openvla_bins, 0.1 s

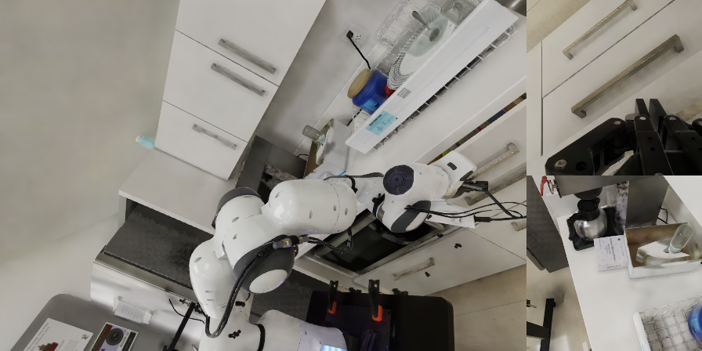R 603 33 735, 88 7 47, -47 -1 88, 9. Camera 542, -89 -43 -16

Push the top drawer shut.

129 125 132 128 128 128 28
